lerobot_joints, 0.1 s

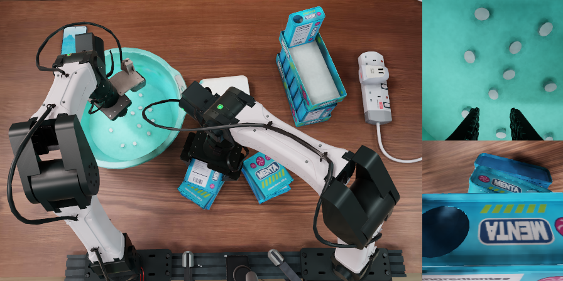R joints 48 111 89 -67 -21 66, 207 64 114, -26 25 -93, -34 -93 -16, 79. L joints 7 116 83 -54 3 53, 385 290 51, 6 -7 -100, -71 -71 0, 22. Camera 25 43 903, 30 1 -95, -1 -100 -2
{"right_j1.pos": 48.3, "right_j2.pos": 111.4, "right_j3.pos": 89.5, "right_j4.pos": -66.9, "right_j5.pos": -20.9, "right_j6.pos": 65.9, "right_grip.pos": 90, "left_j1.pos": 6.7, "left_j2.pos": 116.1, "left_j3.pos": 82.8, "left_j4.pos": -53.5, "left_j5.pos": 3.3, "left_j6.pos": 52.5, "left_grip.pos": 25}

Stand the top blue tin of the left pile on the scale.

{"right_j1.pos": 45.5, "right_j2.pos": 104.5, "right_j3.pos": 86.5, "right_j4.pos": -62.0, "right_j5.pos": -16.3, "right_j6.pos": 56.6, "right_grip.pos": 43, "left_j1.pos": 6.7, "left_j2.pos": 116.1, "left_j3.pos": 82.8, "left_j4.pos": -53.5, "left_j5.pos": 3.3, "left_j6.pos": 52.5, "left_grip.pos": 25}
